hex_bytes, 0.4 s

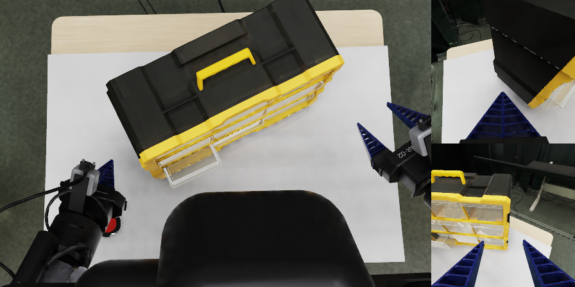R 273 893 193, -52 41 75, 82 0 57, 62. L -205 1038 131, 22 54 81, 96 0 -27, 0. Camera 1208, 0 99 16, 100 0 0

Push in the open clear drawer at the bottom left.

8008008008008008006626E59CA7037C880180FFFF
